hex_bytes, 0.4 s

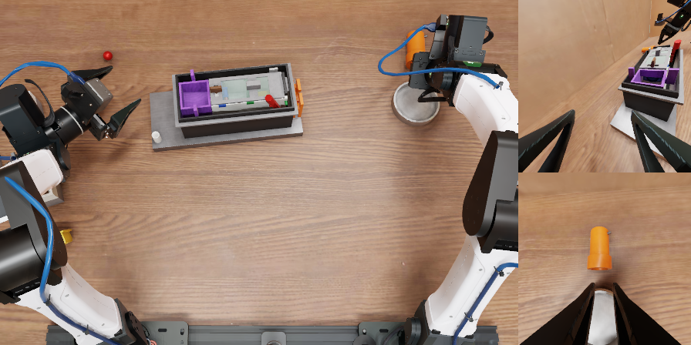R 348 832 496, 8 82 57, 99 -2 -10, 25. L -244 766 413, 67 21 71, 65 29 -70, 74. Camera 895, 1 95 31, 100 -1 0

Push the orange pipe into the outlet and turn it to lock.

8007FB80F8078007FDBB880080080080080080034E
